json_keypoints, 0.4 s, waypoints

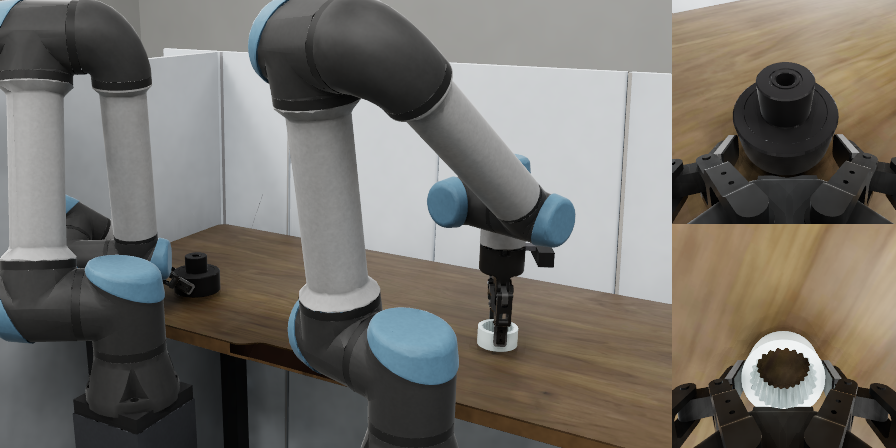R 366 -245 30, 0 0 -100, -91 -42 0, 64. L 295 387 28, 67 -44 -60, -55 -84 0, 83. Camera -924 -661 598, 84 48 -27, 49 -87 0
{"right": {"points": [367.0, -244.9, 150.0, 404.6, -226.9, 29.8, 328.2, -262.7, 30.1]}, "left": {"points": [214.3, 439.2, 100.7, 266.6, 343.9, 28.5, 322.6, 430.0, 28.5]}}

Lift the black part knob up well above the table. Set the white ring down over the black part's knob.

{"right": {"points": [389.9, -186.6, 283.0, 409.8, -177.3, 162.9, 369.6, -196.1, 163.0]}, "left": {"points": [256.5, 399.4, 217.0, 312.0, 315.2, 144.8, 351.3, 364.1, 145.2]}}
